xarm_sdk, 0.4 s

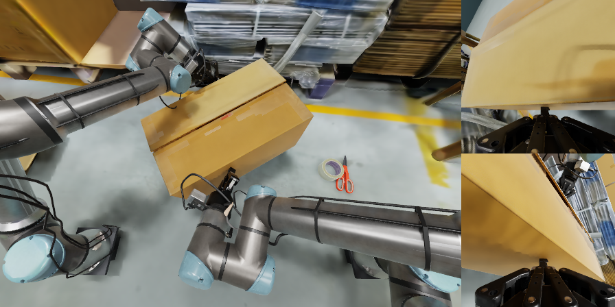R 259 -5 297, 87 -24 -43, 28 -48 83, 0. L 630 51 319, -9 -65 -75, -39 72 -58, 0. Camera 74 -8 854, 41 1 -91, 1 -100 -1
right.set_servo_cartesian([258.9, -5.0, 296.9, 117.2, -20.3, 64.5])
right.set_gripper_position(0)
left.set_servo_cartesian([630.1, 51.1, 318.9, -142.4, -18.5, -165.1])
left.set_gripper_position(0)

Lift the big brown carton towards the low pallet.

right.set_servo_cartesian([257.4, 8.0, 316.2, 115.9, -19.9, 66.7])
right.set_gripper_position(4)
left.set_servo_cartesian([620.7, 75.7, 339.8, -141.2, -18.6, -163.6])
